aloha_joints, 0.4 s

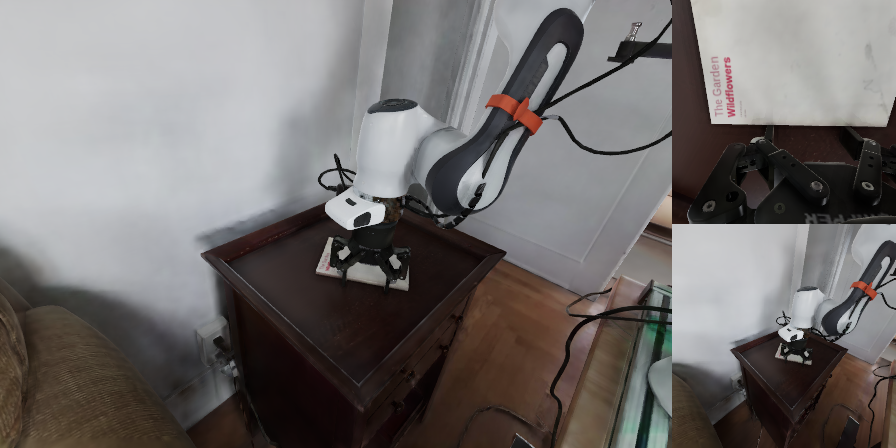R joints -33 43 32 -132 -64 157 -71, 463 71 243, 0 0 -100, -82 -57 0, 79. Camera 181 465 675, 59 -62 -52, -70 -72 7
[-0.573, 0.743, 0.552, -2.298, -1.123, 2.745, -1.241, 0.90]

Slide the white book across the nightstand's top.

[-0.618, 0.736, 0.554, -2.310, -1.130, 2.746, -1.352, 0.89]
